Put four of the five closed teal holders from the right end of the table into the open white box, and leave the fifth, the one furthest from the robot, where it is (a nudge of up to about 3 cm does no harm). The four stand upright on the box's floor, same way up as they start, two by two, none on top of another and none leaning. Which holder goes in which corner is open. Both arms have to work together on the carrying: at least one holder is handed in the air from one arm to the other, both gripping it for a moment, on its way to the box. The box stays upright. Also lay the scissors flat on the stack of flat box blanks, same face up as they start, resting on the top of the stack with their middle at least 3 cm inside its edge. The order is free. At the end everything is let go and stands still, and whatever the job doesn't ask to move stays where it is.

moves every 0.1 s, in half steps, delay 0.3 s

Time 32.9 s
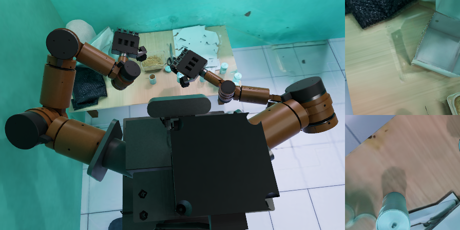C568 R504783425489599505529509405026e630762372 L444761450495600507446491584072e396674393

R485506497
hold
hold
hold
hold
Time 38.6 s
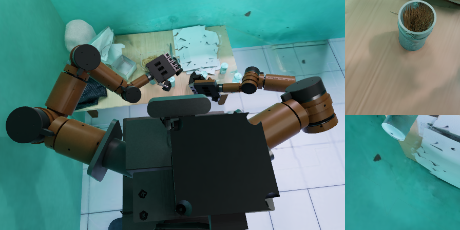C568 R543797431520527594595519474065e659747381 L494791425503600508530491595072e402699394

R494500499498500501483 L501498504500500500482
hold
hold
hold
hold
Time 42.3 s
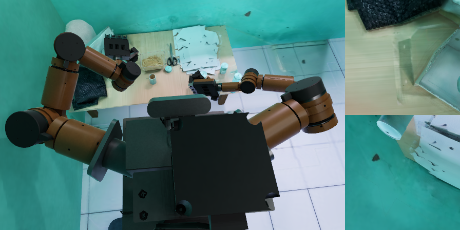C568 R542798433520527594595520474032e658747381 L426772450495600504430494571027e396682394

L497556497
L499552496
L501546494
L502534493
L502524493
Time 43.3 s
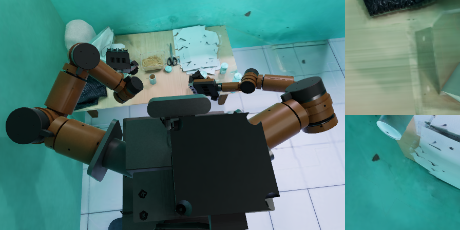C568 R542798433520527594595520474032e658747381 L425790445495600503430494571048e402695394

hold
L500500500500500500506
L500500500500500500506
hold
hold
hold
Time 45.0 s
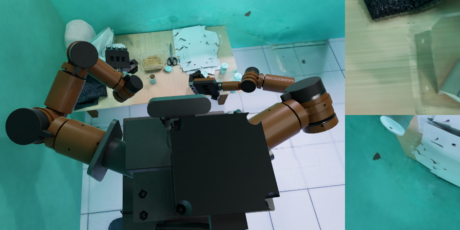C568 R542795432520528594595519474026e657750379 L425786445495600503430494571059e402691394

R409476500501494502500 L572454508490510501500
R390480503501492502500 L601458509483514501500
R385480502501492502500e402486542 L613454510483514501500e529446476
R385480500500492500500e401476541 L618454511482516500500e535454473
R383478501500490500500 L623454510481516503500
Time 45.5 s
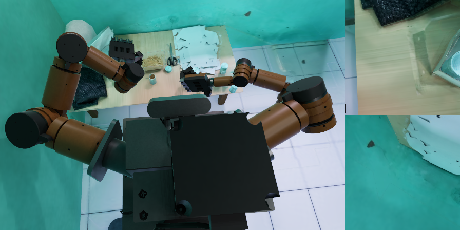C568 R526786433518527595596519477027e643752383 L437772445493600496435498576062e402677392

R385480502500492500500 L621458508481516503500
R400482502500494500500 L625474500486512499500
R418484498501494502500 L623488494493506498500
R446490498 L611504486e581544463
R467494499500498500500 L598514480e574564467
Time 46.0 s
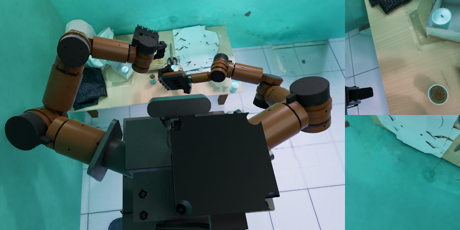C568 R496781434510527596597518484027e617747391 L469761448488597479447511584062e411671386

R484496500 L568510488
L541510489
L518506493
L506506495
hold
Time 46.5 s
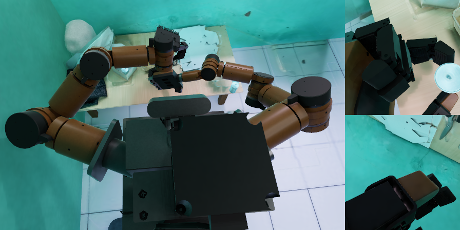C568 R485779434508527596597519487027e607744391 L494761445487597478449512585062e426684381

hold
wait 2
L495508494
L491514486
L481528474
L473540465e499476498
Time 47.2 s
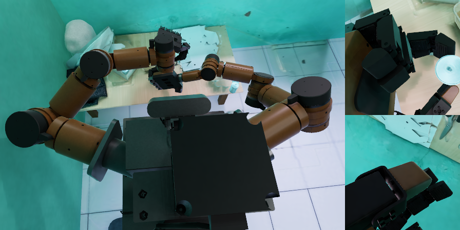C568 R485779434508527596597519487027e607744391 L495762444488597477449513585062e426688381

L472542463e502472493
L472536469
L476530478
L478524487
L482518491
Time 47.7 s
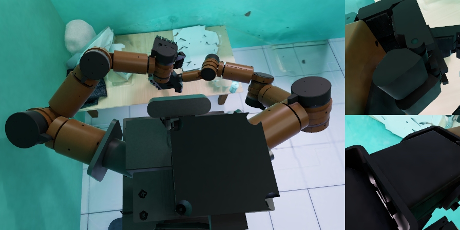C568 R485779434508527596597519487027e607744391 L490771436488597477448514585062e426685381

L486514493e502490496
L492508499498500501486e503488495
L494502505498500501486
L497502505499500498479
L497500503500500500481
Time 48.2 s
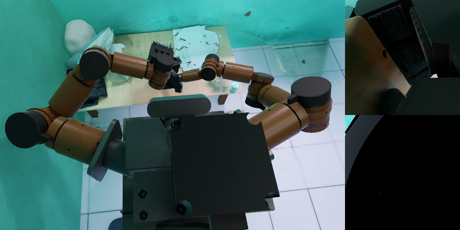C568 R485779434508527596597519487027e607744391 L485776433488597477449514585056e425684381

L498500501500500500494
hold
hold
hold
hold
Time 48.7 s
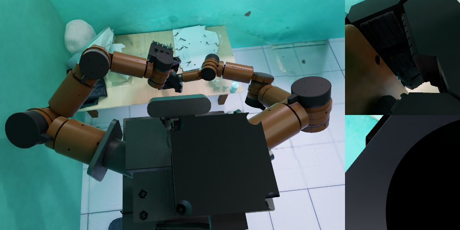C568 R485779434508527596597519487027e607744391 L485776433488596476449514585029e424684382

R500502500500500500524
R500502500500500500524
R500500500500500500510
hold
hold
hold
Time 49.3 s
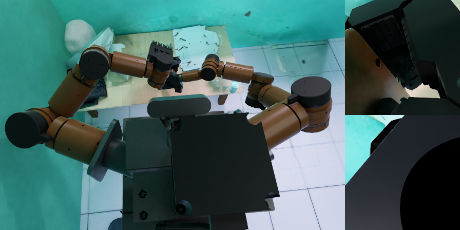C568 R485779434508527596597519487048e607744391 L484776434488596477449514585029e424684382

R503500500500500500517
R507502499500500500517
R501500486500500500508 L502494512
R492498475 L504488523
R505492478 L502476540
R520490481 L500466552
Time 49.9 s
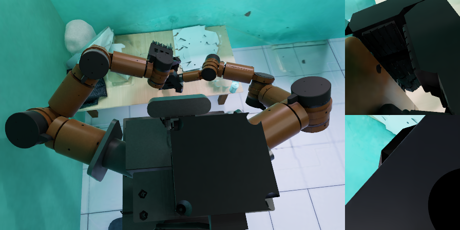C568 R486780433508527596597519487061e608744391 L484776434488596477449514585029e424683382

R554482489498500501500 L478464555503496500500
R584474495496500501500 L460462555504494499500
R609480487481504505500 L433480548510492499500
R620488478466510510500 L411500543517488499500
R624492474461512512500 L397506542520484499500
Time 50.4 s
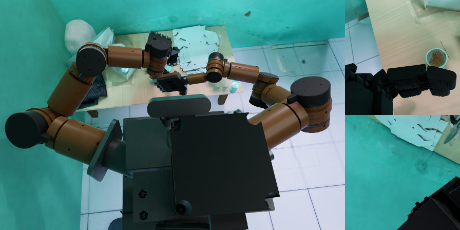C568 R494776428508528596597519487067e616745392 L482769446488597477448513584028e420682384

R627494472456512513500 L387508542520482499500
R629498473455514512500 L387510542518484500500
R629498470453514513500 L384510545518484500500
R628498469453512513500 L397508539517486499500
R626500470453512513500 L413508531516488500500
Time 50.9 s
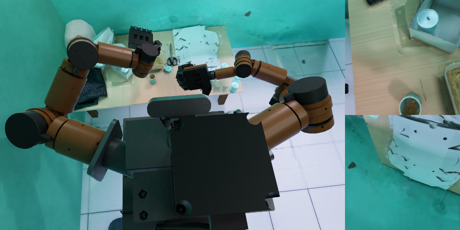C568 R526773421511561579593522470066e646749386 L456768458493599493436501577028e410679389

R625498469455514514500 L441508520510490499500
R628498466453514513500 L463506512506494501500e476518512
R612498472458512512500 L484502506e479514510
R600498476462512511500
R568500485477508506500
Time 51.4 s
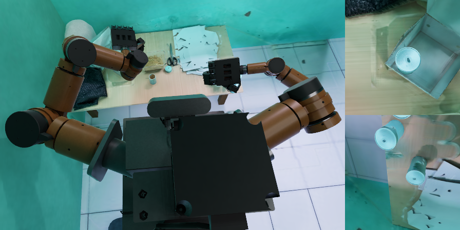C568 R561772412508590543586516451066e673748366 L433770467494600506428491569028e403682392

R542500491485504504500
R517500496493502501500
Re507492499
hold
hold
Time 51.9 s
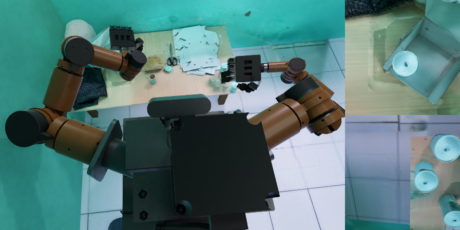C568 R580771407503598519581509442066e684745351 L432770467493600506428491568028e401684393

hold
hold
R505508503 L501502494496496498500
R511516509 L498504488493492495500
R524536519 L495506475485482489500
R533550527 L492510462480472485500
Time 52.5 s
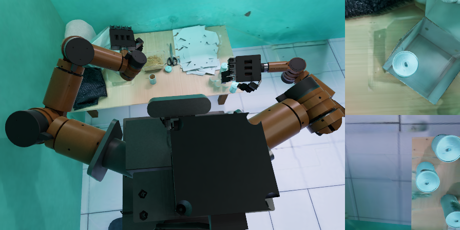C568 R580772407504598519581508442066e684745351 L432770467494600506427491568028e400684393

R533554527 L493512457477470482500
R532556526 L493514454475468482500
R520550515 L496520470484478487500
R507542505 L499530483492490494500e515504496
R501532502 L498542491496494498500e522512495
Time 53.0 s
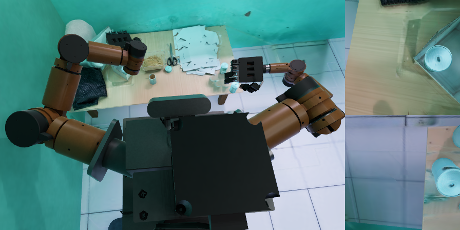C568 R588783413504598520581508442066e682748350 L430773458506599488414511550028e399683394

R500526500 L500546500
R496514501500500503482 L499548498
R493502504500500503482 L499542498
R494498505500500500481 L500532500
R495500504500500500482 L502522499
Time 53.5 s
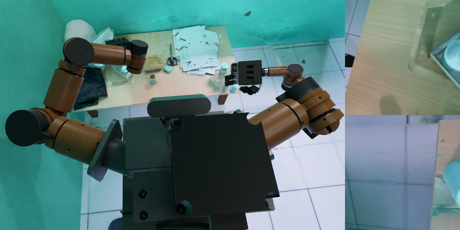C568 R589793414503598519581509442058e679751349 L430783455512598483411518541028e401688394

L502512499500500500524
L499504498500500500524
L500500500500500500507
hold
hold
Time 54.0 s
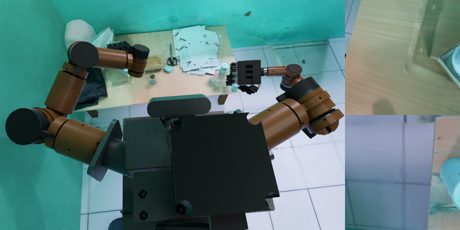C568 R588793415503598519581509442031e678751349 L430789454512598483411518541048e403693393

hold
hold
L500500500500500500506
L500500500500500500506
hold
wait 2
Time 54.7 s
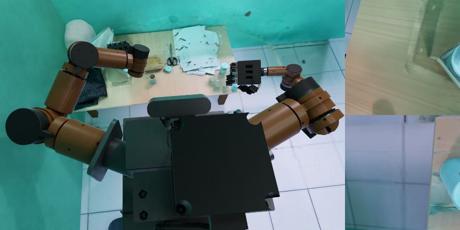C568 R588793415503598519581509442031e678751350 L430789454512598483411518541057e403693393

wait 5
R500486500500500500495 L500486500
R500470500500500500495 L500472500
R491458502 L498448501500500500505
R481450503 L498428501500500500505
R450470505502502499500 L505434519509514505500
R423494507502504499500 L510448534519526510500
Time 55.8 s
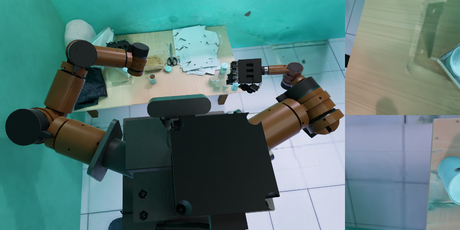C568 R588788415503598519581509442027e679751351 L430785454512598483411518541059e402689393

R396502506500504500500 L510460544524536516506
R378506510500506500500 L514466554529544520506
R371506511501506502500 L511478541523532515500
R373504510501504502500 L504488523513518510500
R371504508500504500500 L501496510507508505500
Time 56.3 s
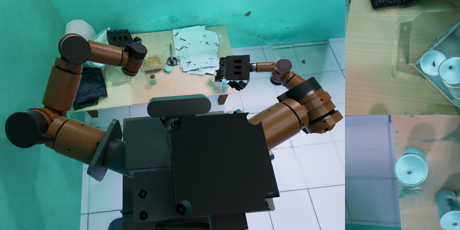C568 R568784417504598518579508439027e672753358 L432770462500600497422502562067e401679393

R370504510500506500500
R373504510501506502500
R370502510503504500500 Le487506506
R369504508500504500500 Le485508507
R370504510500506500500
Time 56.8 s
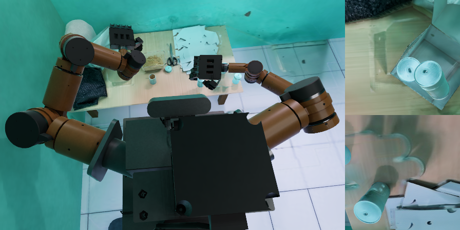C568 R533786421505598518574508434027e650758372 L433768467494600506430491571068e401679392

R384502508500506500500
R399502507
R429502502501502502500
R459500501
R482500500
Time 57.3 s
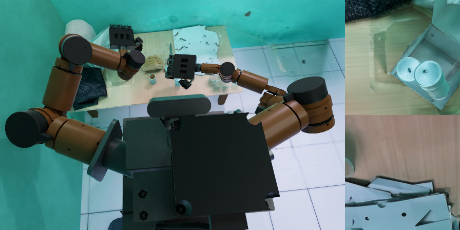C568 R500788424507598518571508430027e624757380 L433768467494600506430491571068e400680393

R494498499
hold
hold
R500510500 L495498494503496495500
R500520500 L490498488508492491500
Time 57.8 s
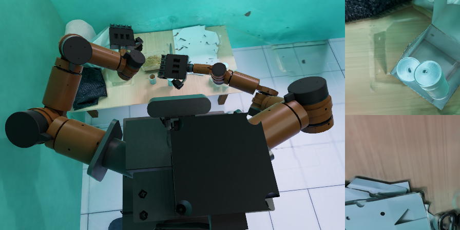C568 R492788424506598518570509429027e615757379 L433768467494600506430491571068e400681393

R499520498 L480498473516482482500
R500516500 L471498459524474472500
R502508499499502498524 L468500456525472471500
R500502497499502498524 L468500456525472471500
R503500497500498500521 L477504467517482480500
R505500496500500500514 L488504479509490489500
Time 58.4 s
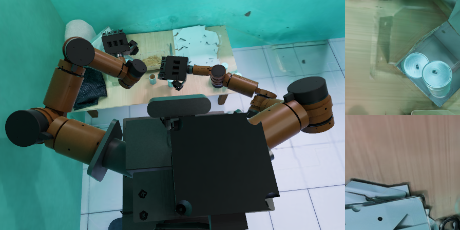C568 R492792424506598518570509429034e613759376 L427766460510597522418495557068e402686393

R503502497 L495500491505494496500
Le510498497
hold
hold
hold
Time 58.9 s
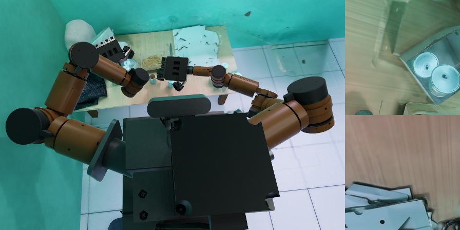C568 R493792423507598518570508429065e614759376 L423767454519591536411500546068e404694393

hold
R501486502 L503514495
R501472502 L507528489
R507452502 L512556480502500499500
R514434501 L518580472
R546452506504496499500 L519572482502500499500
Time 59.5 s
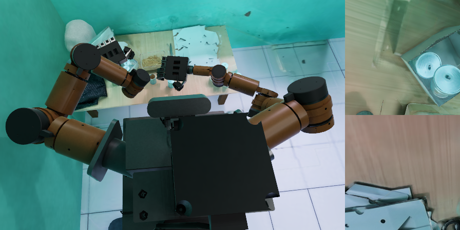C568 R493790423507598517569508429065e616758378 L424768454519591536411500545068e406696392

R576474507504494499500e573492512 L515556496
R599486503500496500500 L512540505
R619490502500494500500 L510530512
R626490501500494500500 L502514509500500500482
R626490501500496500500 L493504504500500500482
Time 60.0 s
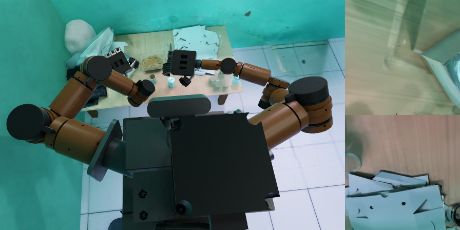C568 R505779423506598518572509431065e630751387 L428785450520590538411501545068e410711388

R626490501500494500500 L493500504500500500482
R626490501497494500500 L495500504500500500482
R628490500497496500500
R626492499500496500500 Le488506505
R625490500500494500500 Le488506505
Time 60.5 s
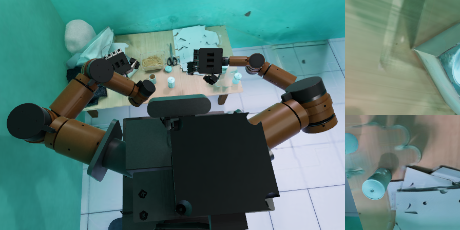C568 R539775423505598519576509436065e656752377 L428787452520591537411501545033e410714388

R626490501499494498500
R612490503500496500500
R598494502500496500500
R568496500
R538496502
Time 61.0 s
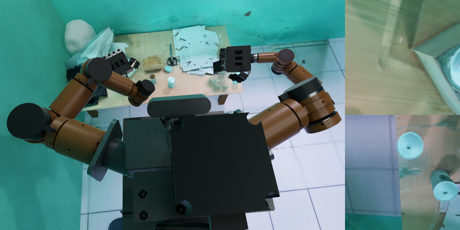C568 R573772423503598519580509441065e675747365 L428787453520590538411501545032e409715388

R518498500
R506500501
hold
hold
hold
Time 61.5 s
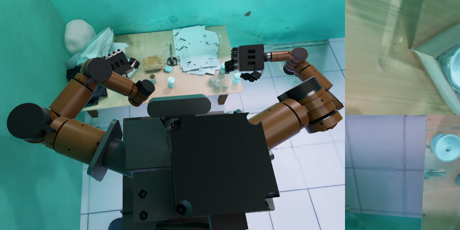C568 R586771423503598519581509442065e681744361 L428787453520590538411501545032e409715388

R505508503 L499490496500500500495
R509516508 L498480494500500500495
R523534518 L499470498497502503500
R533552527 L498462501494506505500
R533558527 L505442512487514513500
R532556526 L508430519483518520500
R520550515 L516440541481522524500
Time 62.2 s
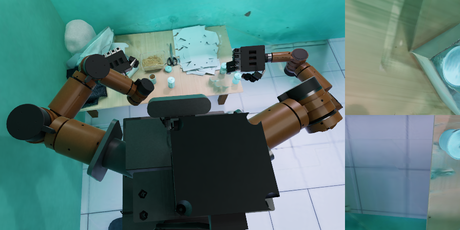C568 R590777426503598520581509442065e680745361 L427783452519592535412500547026e408709390

R507542505 L526458559479524525500
R501534502 L528472565480520522500
R500526500 L527484566481520521500
R496512501499500498483 L517490546489514515500
R493502504499500498483 L510492528494506508500
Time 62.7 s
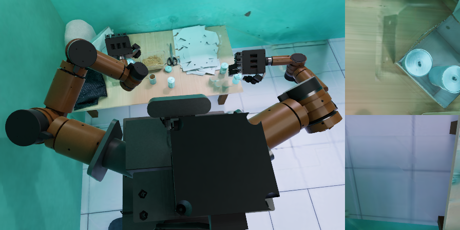C568 R595790430503598520581509442065e677748361 L432770461503599514423493564026e403687393

R494500505500498500482 L506496513
R495500504500500500482 L501498504e488506505
Le488506505
hold
hold
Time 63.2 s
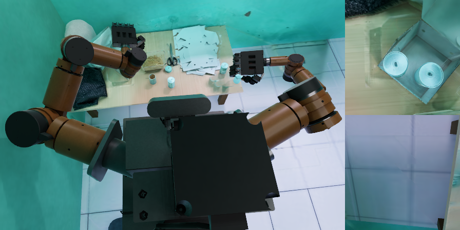C568 R594793431504598519581508442032e675749362 L435768470494600506430491571026e401682393

hold
L511500491500506500500
L521500485500512500500
L547500469500522500507
L568500454500530500507
L587500443500540500509
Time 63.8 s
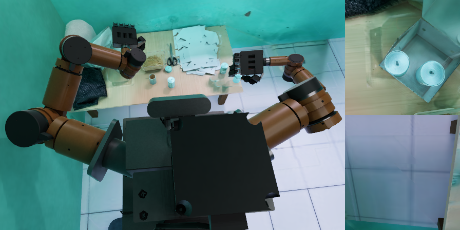C568 R594793431504598519581508442031e675749362 L437769469494600506432491573026e400683393

L601500434500546500507
L600500432500546500509
L600502432500546500507
L601502431501548502508
L601502431500548500506
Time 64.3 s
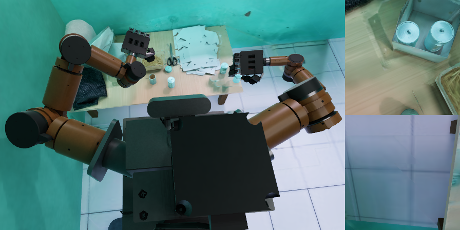C568 R594793431504598519581508442031e675749362 L459769454497600508462492592044e403679392

L601502431500546500509
L600500432501546502507
L588500440500540500507e498512504
L574500451500534500505e494518508
L550502466499522498500
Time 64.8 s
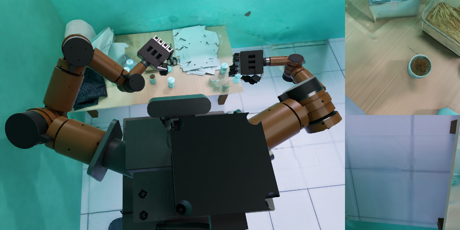C568 R594793431504598519581508442031e675749362 L487769435501600508507492599061e406677390

L529500481500512500500
L514500491500506500500
hold
hold
hold
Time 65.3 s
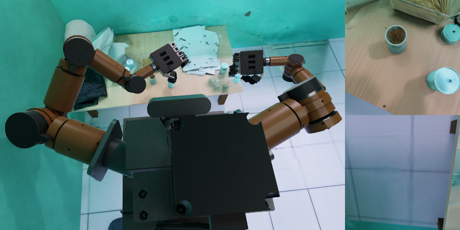C568 R594793431504598519581508442031e675749362 L502770425502600508530492595068e407680391

hold
L496510498
L490518498
L476540496
L468558496
L465564495
L468562496e472560513
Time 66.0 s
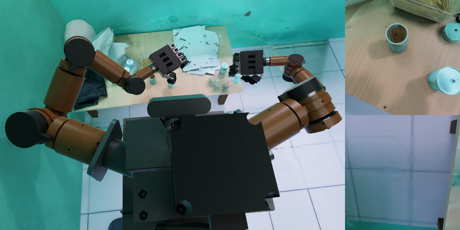C568 R594793431504598519581508442031e675749362 L501773425503600508530491595068e406683391

L482556497e476558509
L493548498
L496536498
L499526498
L501512504500500500482
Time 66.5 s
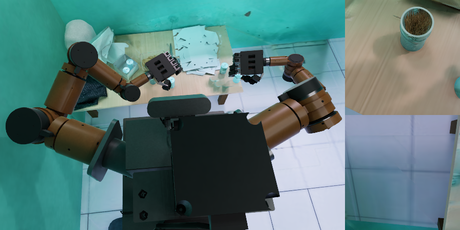C568 R594793431504598519581508442031e675749362 L494788424503600508530491595068e401696394

L501504507500502500482
L502500506501500502482
L502500506501500502482
Le490508503
Le487508503
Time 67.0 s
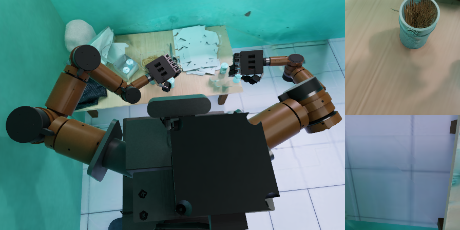C568 R594793431504598519581508442031e675749362 L494792425503600508530491595042e401701394

hold
hold
hold
R500488500500500500495 L500488500500500500495
R500476500500500500495 L500476500500500500495
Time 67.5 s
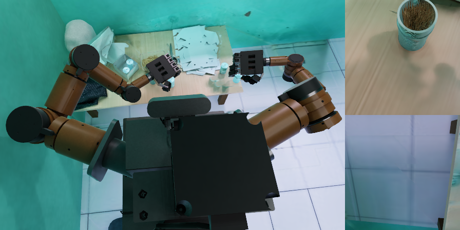C568 R594793431504598519581508442031e676749362 L494792425502600508531491595032e400701394

R494460499 L494456505500496500500
R487448500 L489442509500494500500
R460468499 L468454524502482499500
R436490496501502502500 L445470541502470499500
R408500493501504502500 L429478552499462498500
R389504491500506500500 L415478563499454498500
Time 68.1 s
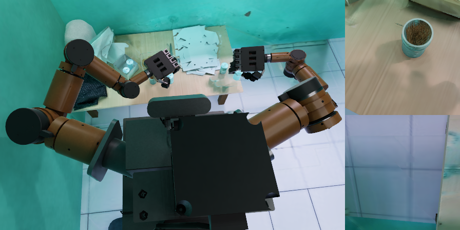C568 R591784431504598519581508442027e676748364 L491783427502600509526491596027e399693395

R380506488 L409476566500452500500e506472498
R380506488501504502500 L410476564500454500500e513470494
R379504489501506502500 L412476566500454500500
R379504489500504500500 L410476564500452500500
R379504489500504500500 L410476564500452500500
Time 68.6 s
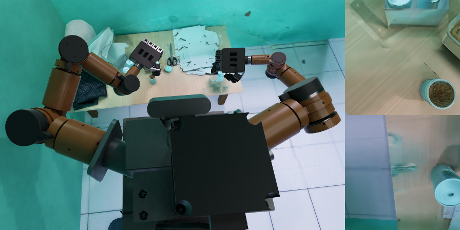C568 R564785429504598519578508438027e665753368 L469777443499600509485491598027e397688395

R379504489501504502500 L412478566500452500500e509486495
R379504489501504502500 L421480558500456500500e513486494
R378504488500504500500 L435480550500464500500
R379506489500504500500 L457488533500478500500
R380504491500504500500 L474494519502488499500
